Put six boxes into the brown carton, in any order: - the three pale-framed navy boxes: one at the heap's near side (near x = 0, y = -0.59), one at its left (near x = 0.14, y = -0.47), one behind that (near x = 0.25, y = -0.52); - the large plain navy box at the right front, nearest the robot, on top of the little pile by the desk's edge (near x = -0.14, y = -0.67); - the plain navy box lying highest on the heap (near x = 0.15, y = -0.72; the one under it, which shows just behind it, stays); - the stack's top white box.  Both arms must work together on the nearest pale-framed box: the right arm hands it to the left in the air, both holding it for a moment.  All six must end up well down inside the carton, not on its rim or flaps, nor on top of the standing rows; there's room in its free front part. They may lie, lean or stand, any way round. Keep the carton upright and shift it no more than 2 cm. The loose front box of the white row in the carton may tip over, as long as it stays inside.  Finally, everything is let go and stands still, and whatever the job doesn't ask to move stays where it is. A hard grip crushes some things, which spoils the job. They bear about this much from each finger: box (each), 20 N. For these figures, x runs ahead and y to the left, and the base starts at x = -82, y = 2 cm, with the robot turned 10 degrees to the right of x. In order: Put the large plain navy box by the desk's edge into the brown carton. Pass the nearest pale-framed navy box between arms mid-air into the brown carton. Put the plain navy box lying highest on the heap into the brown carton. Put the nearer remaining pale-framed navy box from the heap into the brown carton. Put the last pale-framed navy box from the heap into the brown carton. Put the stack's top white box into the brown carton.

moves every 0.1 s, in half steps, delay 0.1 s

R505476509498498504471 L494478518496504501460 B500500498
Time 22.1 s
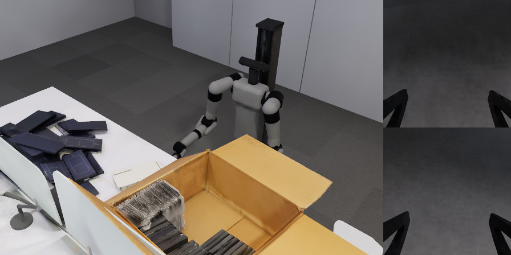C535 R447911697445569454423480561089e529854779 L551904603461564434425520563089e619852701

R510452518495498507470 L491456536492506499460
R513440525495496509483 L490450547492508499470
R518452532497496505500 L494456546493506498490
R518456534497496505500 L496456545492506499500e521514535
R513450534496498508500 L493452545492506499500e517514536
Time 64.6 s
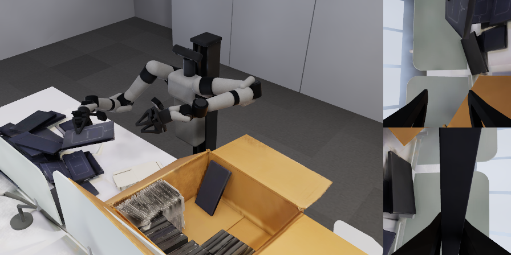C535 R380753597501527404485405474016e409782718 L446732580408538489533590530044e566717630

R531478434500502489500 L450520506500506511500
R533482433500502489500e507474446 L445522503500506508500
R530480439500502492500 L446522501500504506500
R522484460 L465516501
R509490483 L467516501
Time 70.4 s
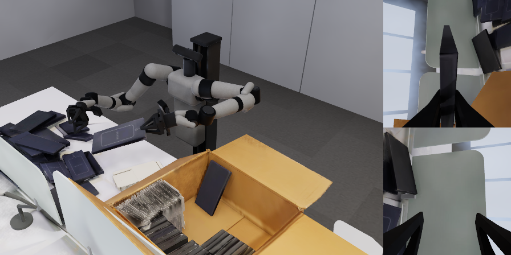C535 R369754613491521403483403481058e410788730 L453726569405530493527592527014e565720628

R466534554496504507500 L567470480
R465536553497504506500e505508545 L567472480500498497500
R465538553497502506500e505504545 L567474480500496494500
R462540556498504507500 L567474483499494490500
R460542554498506507500 L567474483500494486500
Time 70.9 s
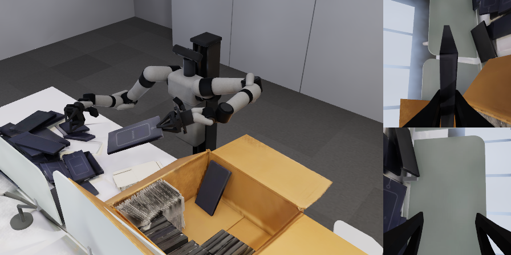C535 R360761626487515402489402486058e412791740 L469720564406533491529591529014e567712634

R465544550497504506500 L567476483500492483500
R462544553497504506500 L568478482502490482500
R460546554498504507500 L570480483503490480500
R462544550498504507500 L568478485502492482500
R462544550498506507500 L568482485502492482500
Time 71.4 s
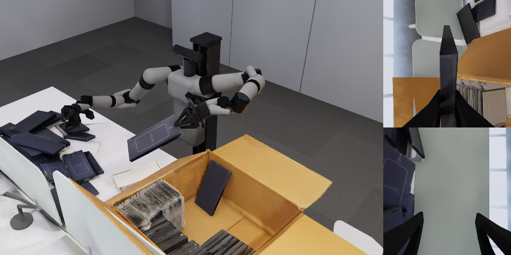C535 R350769638482511402493401490058e414793746 L487715559414548485541584534014e568707640

R462544550498506507500 L568486485503490480500
R463548549498504507500 L570486483503490480500
R463550546498502504500 L570486483502490482500
R464552540500502503500 L570490483502490482500
R464550534 L568496482503490480500
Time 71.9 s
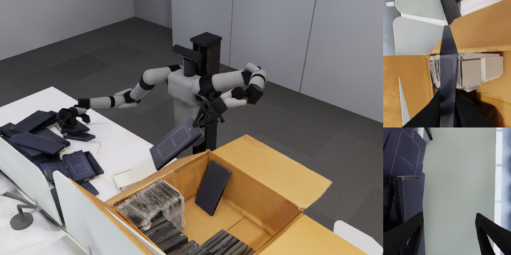C535 R341780649478507403497400493058e415793748 L505713554426564480552574542014e568705642

R465552525 L568498482502490482500
R467550518500498503500 L568504482503490480500
R484532507 L568514482503490480500
R499510499 L566516482503492480500
R507496493 L566526482503492480500
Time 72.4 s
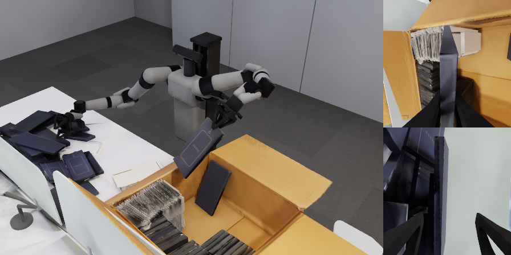C535 R332792656476508403498400492058e413791746 L523712550440576475560563549014e567705641

R509498495 L560534482503490480500
R509502495 L557544482503490477500
R507502496 L556548483503492477500
R506502497 L548554484505492479500
L543558487503490480500
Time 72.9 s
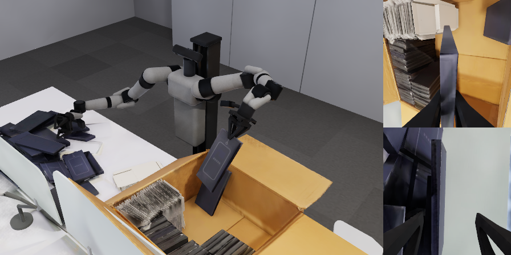C535 R332791655477507403499400493058e413790746 L537722545456586474565550556014e566706639

L533564488502490479500e489488505
L526566489503490477500
L517570489503492477500
L514570489503490480500
L509574492503490480500
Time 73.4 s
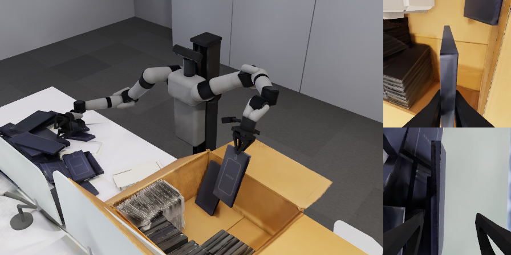C535 R332791655477507403499400493058e413790746 L545737542476593473568536564014e564704639

L503574492503492480500
L499570493503494486500
L496570493502494490500
L499544496500498494500
L494538497
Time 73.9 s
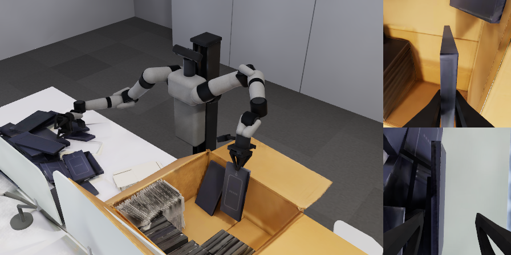C535 R333791655477507403499400493058e413790746 L545755541490596476568525569014e562703639

L494538494
L492540497
L494528497
L496524498
L494524497
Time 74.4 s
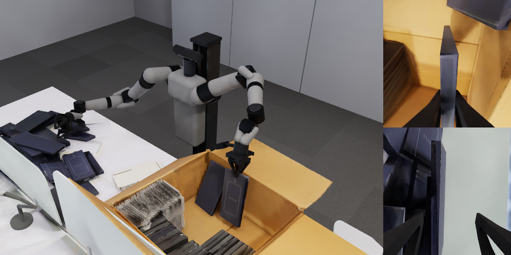C535 R333791655477507403499400493058e413790746 L544762540490596475568525569014e562704638

L494524497
L494522497
L494520497
L494520497
L493522498
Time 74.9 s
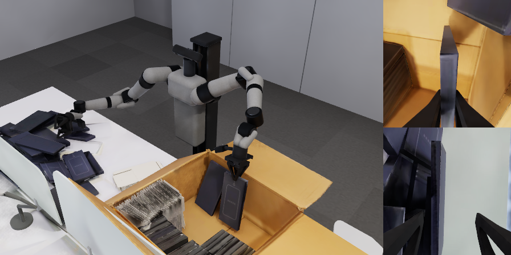C535 R333791655477507403499400493058e413790746 L544766539490596475568525569014e562704637

L494518500
L497512500
L499506499
L497504497
L497504497
L499506499
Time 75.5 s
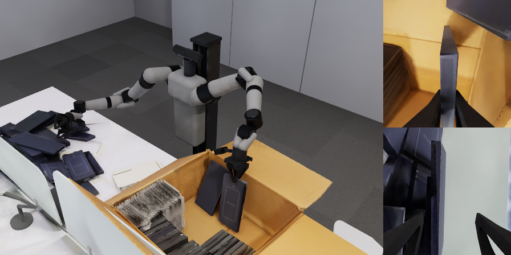C535 R333791655477507403499400493058e413790746 L543768540490596475568525569014e562705637

L499504499
hold
hold
R493506479499502501500 L499504501500498500517
R487512457 L499502501500498500517
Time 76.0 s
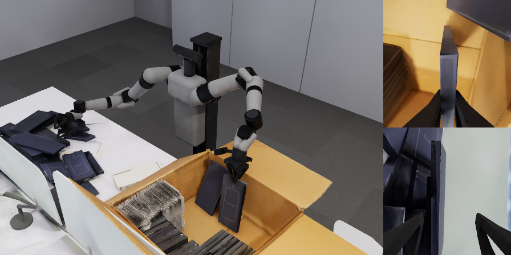C535 R333791655477507403499400493058e412790745 L543768539490596475568525569017e562705636

R484512452 L499498501500500500511
R483508459 L501496501
R484500466 L501486504
R487502469 L503474509
R488504473 L501456513
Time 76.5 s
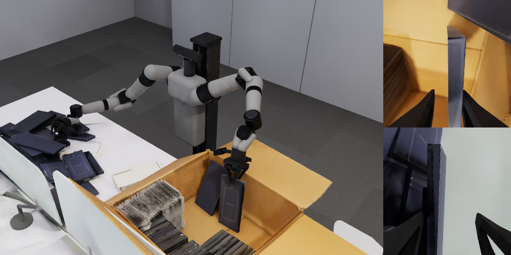C535 R331792645478506403500400494058e409787736 L542768540490596475568525569029e561705637

R488506476 L501440516499502501500
R490510484501504499495 L491438514498504507500
R493514493501504499495 L483438514497506511500
R494520500501504499492 L473444512498508516500
R494522500500502497492 L464444512498510518500
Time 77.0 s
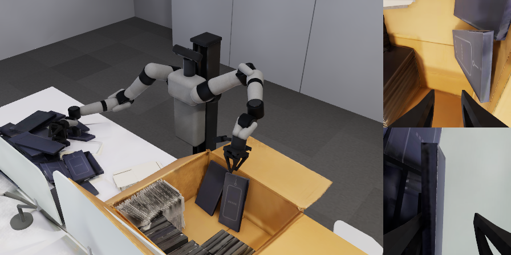C535 R329792640477506403500400493053e408785732 L540755543483595474568530567030e562702640

R493518501500502497492 L463446510497510520500
R497512500501502499492 L456448512497510520500
R499504499500502500492 L459446512497510520500
R500506500500500500492 L459444512495512521500
R499508501500500497492 L460446510497512520500
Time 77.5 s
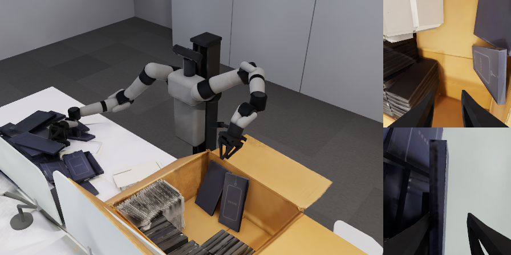C535 R329794640476506403500400494038e408784731 L530741545465590474567544560030e564701642

R496510501500502497492 L459446512497512520500
R499506499501502499492 L456448512497512520500
R500506500500500500492 L462450512497510520500
R500502500500500500492 L474470508498506513500
R499504501500500500492 L491490505
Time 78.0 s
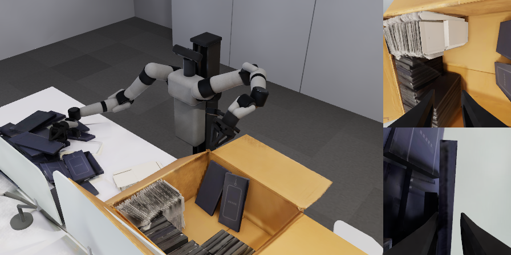C535 R328794640476506403499400494023e408785731 L521729547448582474563557553030e565703641

R500504500500500500492 L498500504
R500502500500500500492
R500502500500500500494
R500500500500500500495
R500496500
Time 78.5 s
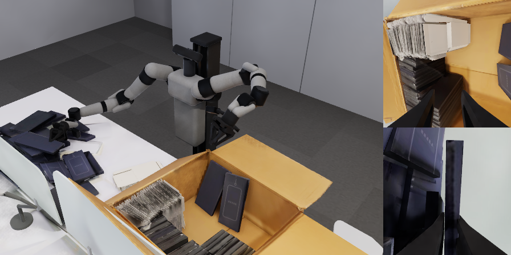C535 R328795641476506403499400494011e408785731 L520728547447581474563558552030e565703642

R501482504
R501466507
R498474510
R491480517
R491480517
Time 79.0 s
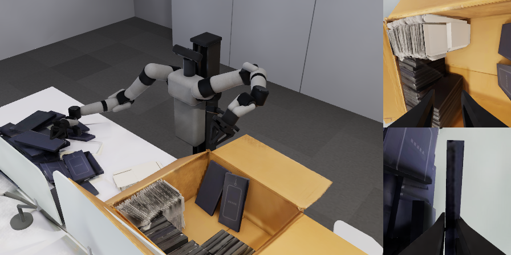C535 R331790639478506403499400494010e408785733 L520727547447581474563557552030e565703642

R493474515
R493476515
R494482514
R493486513
R491484514
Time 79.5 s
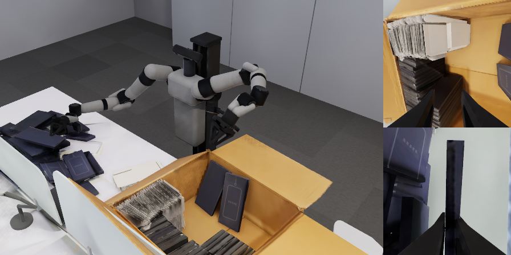C535 R331786641478506403499400494010e409786735 L520727547447581474563557552030e565703642

R491480514
R491486511
R493494510
R493496507
R491496508
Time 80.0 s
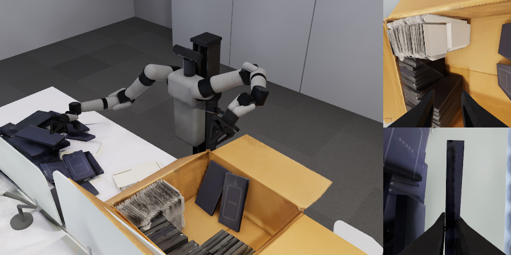C535 R331784641478506403499400494010e409786736 L520727547447581474563557552030e565703642

R491494508
R493496507
R494496506
R497498503
hold
hold
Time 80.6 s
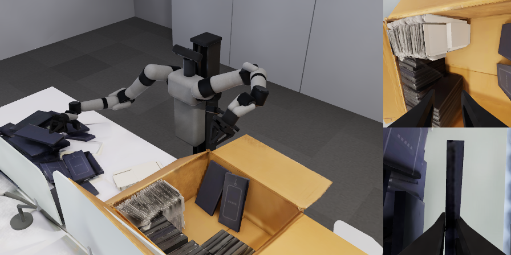C535 R330784642477506403499400494010e409786737 L520727547447581474563557552030e565703642

hold
R519484488501498499500 L476500509498504504516
R536468474502496496500 L453500520498506510516
R549458464500492497500 L439498525497508514509
R547464466502492496500 L447496523497504514500
R550470463503490494500 L446496524495504513500
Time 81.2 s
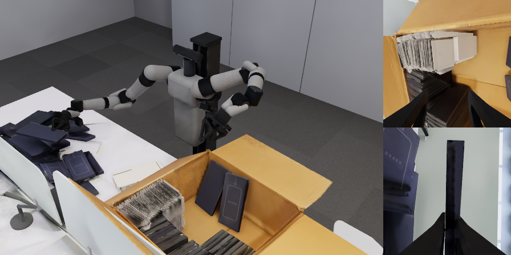C535 R337776637480507402497400493010e410788738 L511727551441577477562562548044e566702644

R552474462503490492500 L446498524495504513500
R552472462503490492500 L446500524495506513500
R559474455503486492500 L447502523498506513500
R558476456503486492500 L447504523498504513500
R558470456502488493500 L446504524498504513500
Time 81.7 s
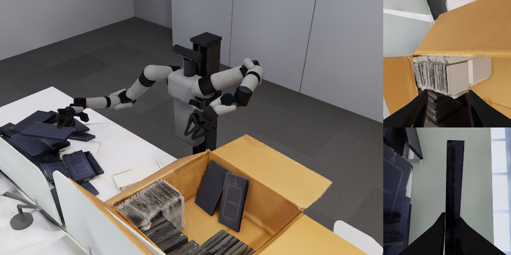C535 R348769630488512401491401489010e410788738 L496726558431569479557570544044e566700646

R560464453500488494500 L444506526497506511500
R560468453502488493500 L447506523495504513500
R559472455502488493500 L446506524495504513500
R559468455502486493500 L446504524497506511500
R560470453502486493500e492486480 L446506524497506511500e506516489
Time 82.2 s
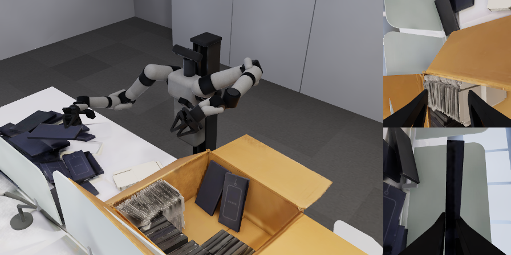C535 R361761620497514401487402486010e409787734 L482727565423561481551576540044e567700647

R562468455502488493500 L443510524497506514500
R562470455502488493500 L439504528495508515500
R560470456502488493500 L443510524497506514500
R563472453502486493500 L444510523498506513500
R566470453500486494500 L441508523498506513500
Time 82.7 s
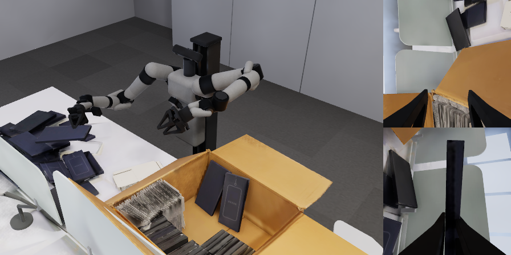C535 R373754610507517402482403482010e408784729 L469729571416552484544583535044e568703644

R563470453502486493500 L441512523497506514500
R565472455502486493500 L441516523498506513500
R563474453502488493500 L441516523498506513500
R563478453502488493500 L440514521497506514500
R565480455502486493500 L440516518497506514500
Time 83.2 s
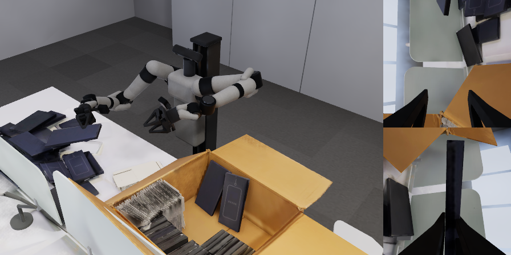C535 R388748600518518403478405478010e408781721 L454730577410542487536588531044e567710636

R563478453502488493500 L440516516498506513500
R563480453502490493500 L439518514498506513500
R566482453502488493500 L437520513500508514500
R563486453503490494500 L436522508500506511500
R558488456502494496500 L439522503500504508500
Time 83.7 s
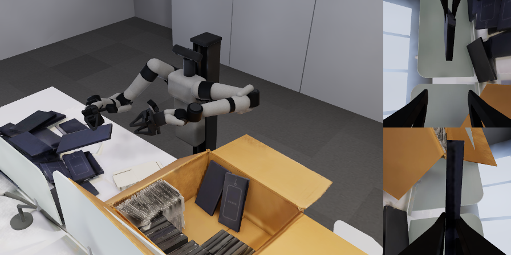C535 R402743590527518405474407475010e409779712 L439733580406532491529592527044e563724625

R543492470 L459514506503504506500
R522498485 L466510502
R504504493 L468514492
R506504494 L465508498
R506504494 L473508501
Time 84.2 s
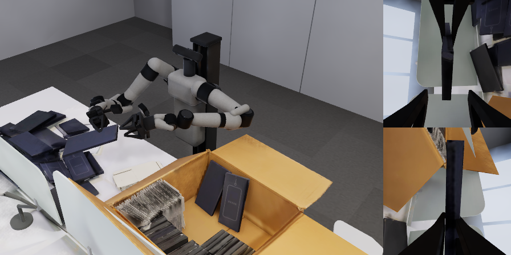C535 R408742585530518406474407474010e411777708 L429737581405530493527592527044e556742616

R506502494 L479504498
R506502494 L482504495
R507502496 L483506497
R506502497 L485506495
L486506497
